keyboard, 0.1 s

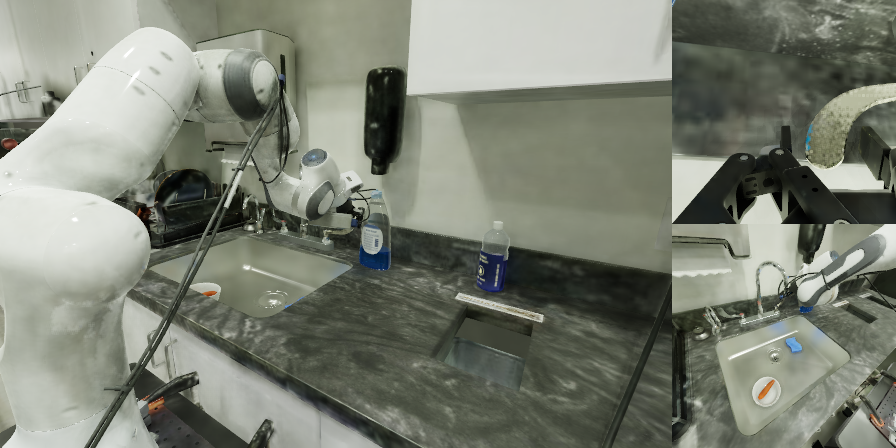R 52 302 1080, 32 70 64, -90 1 44, 54. Camera 395, 0 27 96, 100 0 0

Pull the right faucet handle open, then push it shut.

> x40
